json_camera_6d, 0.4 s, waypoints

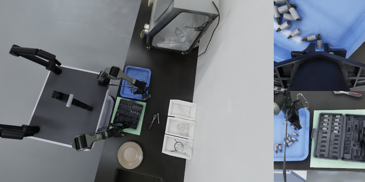R -142 296 1272, 9 -9 99, 99 14 -8, 0. L 44 16 1358, -1 26 97, 93 -36 11, 17. Camera 1337, 1 -26 -97
{"right": {"position": [-0.142, 0.296, 1.272], "rotation": [0.128, -0.987, -0.097, 0.987, 0.136, -0.080], "gripper": 0.000}, "left": {"position": [0.044, 0.016, 1.358], "rotation": [-0.378, -0.896, 0.232, 0.926, -0.363, 0.106], "gripper": 0.017}}

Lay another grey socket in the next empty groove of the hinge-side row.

{"right": {"position": [-0.146, 0.299, 1.283], "rotation": [0.133, -0.987, -0.090, 0.988, 0.139, -0.073], "gripper": 0.000}, "left": {"position": [0.043, 0.016, 1.363], "rotation": [-0.377, -0.899, 0.221, 0.926, -0.359, 0.121], "gripper": 0.003}}
